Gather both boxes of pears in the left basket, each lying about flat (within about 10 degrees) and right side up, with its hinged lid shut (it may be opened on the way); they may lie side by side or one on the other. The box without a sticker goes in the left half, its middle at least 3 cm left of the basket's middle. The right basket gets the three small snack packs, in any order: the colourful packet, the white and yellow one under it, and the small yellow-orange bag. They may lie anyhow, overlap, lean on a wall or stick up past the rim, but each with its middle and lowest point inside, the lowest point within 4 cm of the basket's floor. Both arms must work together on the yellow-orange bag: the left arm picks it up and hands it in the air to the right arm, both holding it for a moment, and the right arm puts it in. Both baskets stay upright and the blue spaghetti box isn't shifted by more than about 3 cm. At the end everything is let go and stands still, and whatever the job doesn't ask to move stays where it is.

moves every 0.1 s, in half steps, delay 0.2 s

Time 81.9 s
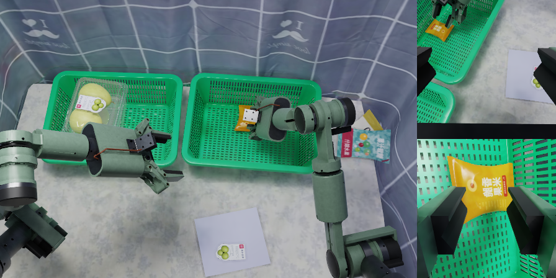C565 R531776396482587547520457588035e569749300 L485725347568570521530500405074e403737325

R580430494507522484505
R584434498509524484506
R586436498507524484505
R588434500507526482507
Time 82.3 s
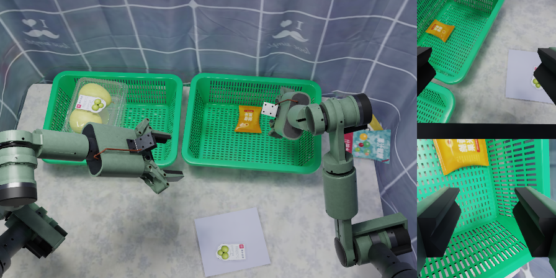C565 R545761393497585552527451583043e574746306 L485725347568570521530500405074e403737325

R586434498507526482505
R568446499507520486500
R550460500506516490500
R524482501504508496500
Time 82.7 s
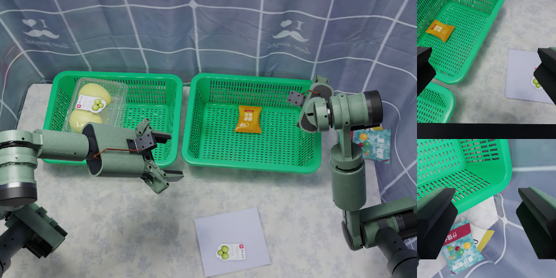C565 R563747393518582555534443574048e577741312 L485725347568570521530500405074e403737325

R506496502
hold
hold
hold
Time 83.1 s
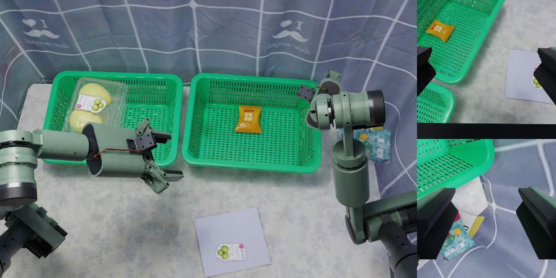C565 R568743393523580556536439571048e578739315 L485725347568570521530500405074e403737325

R504498504e496500500
R513498513502506506500e484500495
R527500525503514512500e469502487
R543510530503518514500e457504482
R563528529501522514500e449506474
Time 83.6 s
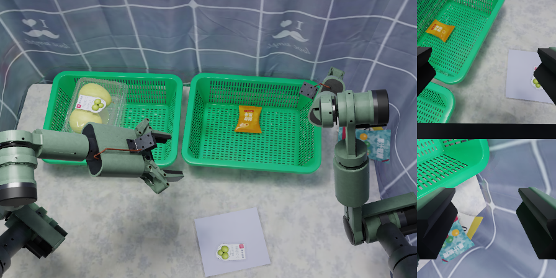C565 R570743395523579556541440569048e576740314 L485725347568570521530500405074e403737325

R579552518495526512500e445504470
R590578502490528510500e443502469
R591598482486524507500e444504464
R588618460480522503500e448502464
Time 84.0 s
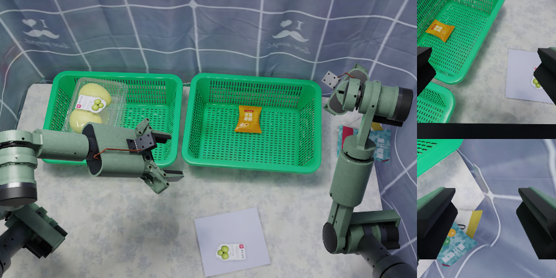C565 R585750401525582551557445561048e565740309 L485725347568570521530500405074e403737325

R576620447478520501500e455500470
R559610441478514499500e463498474
R540586448482508499500e473500479
R520554465488504499500e483500487
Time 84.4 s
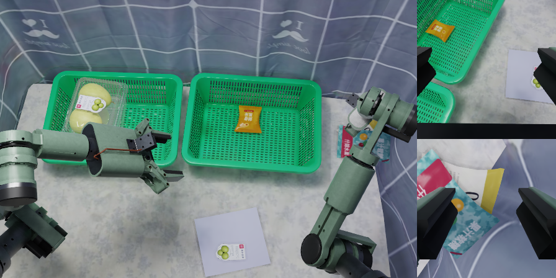C565 R603774392530589535567454558048e555740302 L485725347568570521530500405074e403737325

R507520486e494500494
R502504496
hold
hold
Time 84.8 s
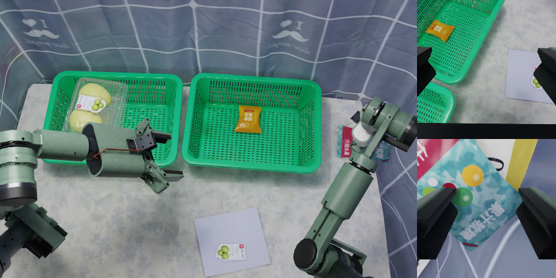C565 R607784386532591527569459559048e552741300 L485725347568570521530500405074e403737325

hold
R500502500
R500504500
R500504500e532520497
R500506500500502502500e544528496
R504506500
R502506500
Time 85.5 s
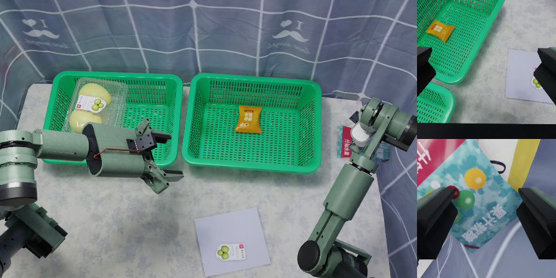C565 R607785386531591527569459559048e555742299 L485725347568570521530500405074e403737325

R500504500e534520492
R500504500e544524492
R506506498
R502506500
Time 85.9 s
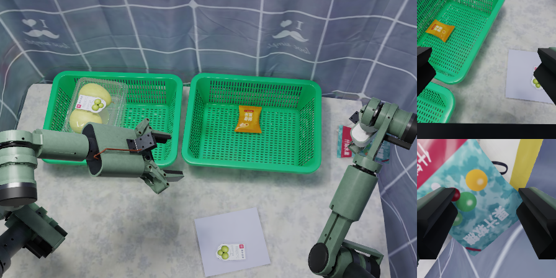C565 R607786386531591527570459559048e560746299 L485725347568570521530500405074e403737325

R500506500e528514495
R500504500e536518494
R504506500
R502504500
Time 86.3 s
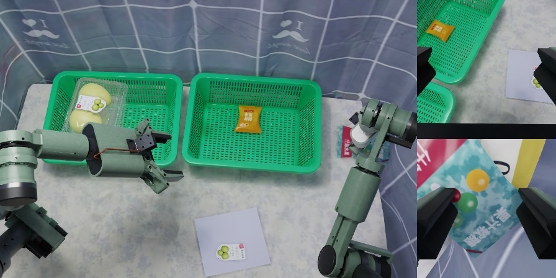C565 R607787386531591527570459559048e565748298 L485725347568570521530500405074e403737325

R500504500
R500506500e530512495
R500506500e536514494
R502504500
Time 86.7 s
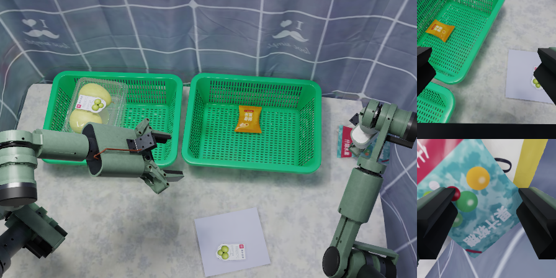C565 R607788386531591527570459559048e568749298 L485725347568570521530500405074e403737325

R500500500
hold
R500500500
R502498500
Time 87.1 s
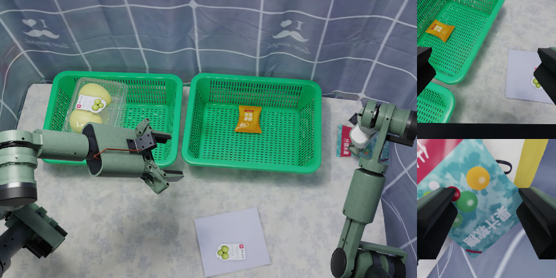C565 R607788386531591527569458559048e572750298 L485725347568570521530500405074e403737325

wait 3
R500498496
R500498492
R499500488
R499502484e519514487
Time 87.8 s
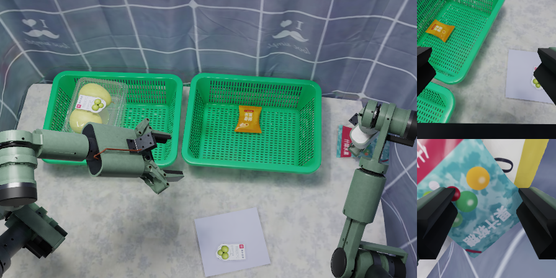C565 R607788386531591527570459559048e572751297 L485725347568570521530500405074e403737325

R497502480500488500500e533522478
R499502478500478500500
R497504476500476500500
R495502478500474500500
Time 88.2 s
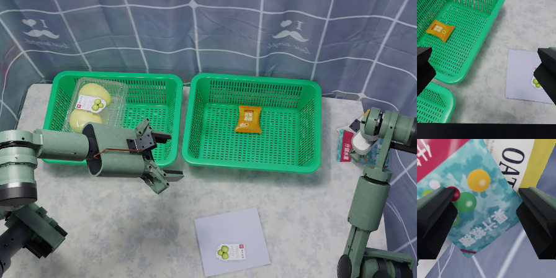C565 R607788382529591528566459563048e576753294 L485725347568570521530500405074e403737325

R495502478500474500500
R497502478500476500500e539518472
R497502478500476500500e541518472
R497502478500474500500
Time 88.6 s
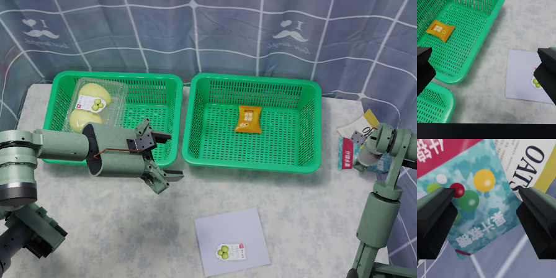C565 R605788377523591534553459575048e580757288 L485725347568570521530500405074e403737325

R495502478500476500500
R495502478500476500500
R495502478500474500500
R497502476500474500500
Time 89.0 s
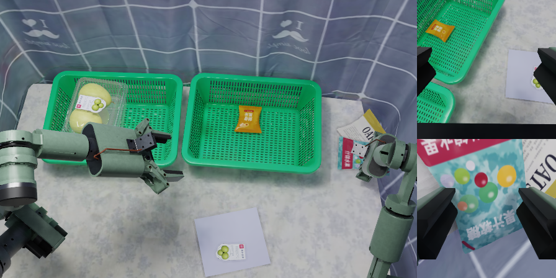C565 R604789373516591538537459584048e587761282 L485725347568570521530500405074e403737325

R497502476500476500500
R495502476500476500500
R495502480500476500500
R495500484500476500500
